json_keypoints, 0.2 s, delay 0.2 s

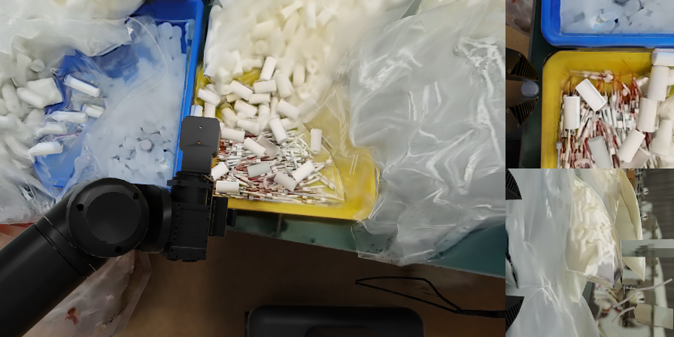R 364 -437 246, 89 37 -27, 38 -92 -1, 94. L 264 312 46, 13 0 -99, -8 -100 0, 18. Camera 175 241 780, 22 0 -97, 2 -100 1
{"right": {"points": [257.1, -481.4, 278.2, 342.0, -384.3, 246.0, 385.5, -490.1, 245.0]}, "left": {"points": [249.2, 312.8, 165.5, 263.0, 293.4, 46.3, 265.9, 331.0, 46.5]}}

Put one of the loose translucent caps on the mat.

{"left": {"points": [242.7, 309.6, 147.6, 259.5, 293.1, 28.9, 261.9, 324.2, 29.1]}}
